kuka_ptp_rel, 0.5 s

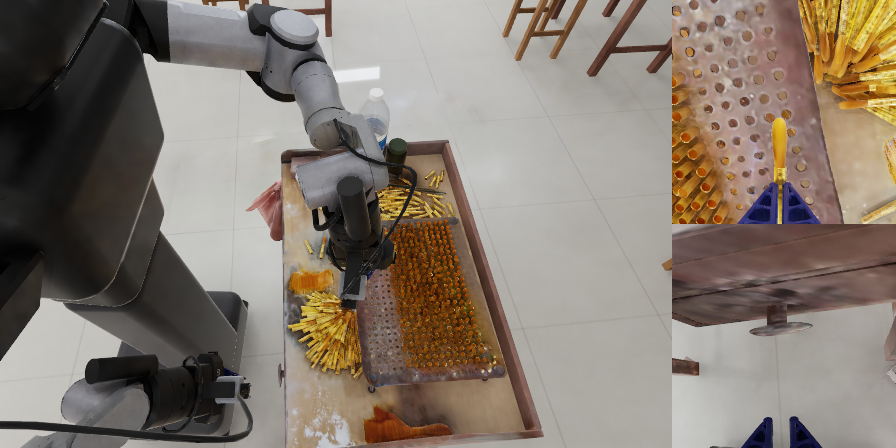R joints 17 -60 52 -127 22 36 -8, 161 -186 -26, 54 27 -80, 8 -96 -28, 10. L joints -78 31 -67 -89 66 78 114, 409 -10 126, 16 -16 -97, -97 14 -18, 5. Camera 356 -321 825, -1 53 -85, 100 2 0

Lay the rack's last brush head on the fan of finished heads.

R: GRIP(9.1)
L: PTP_REL {A1 0.02, A2 -3.34, A3 -2.59, A4 0.04, A5 2.95, A6 -2.02, A7 16.02}
L: GRIP(0.0)
